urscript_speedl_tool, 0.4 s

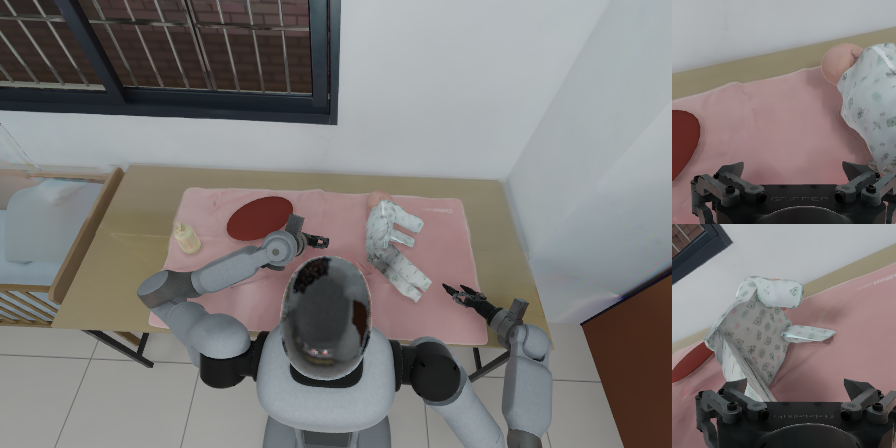R 414 1122 519, -48 41 77, 81 55 22, 97. L -54 1059 677, 28 72 63, 92 -3 -39, 102. Camera 1308, 1 83 56, 100 -2 0

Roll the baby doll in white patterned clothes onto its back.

speedl(in_tool([0.057, 0.049, -0.003, 0.26, 0.05, 0.36]), a=5) # right
rq_move(38) # right
speedl(in_tool([0.110, 0.232, 0.057, -0.05, -0.16, -0.01]), a=5) # left
rq_move(20) # left
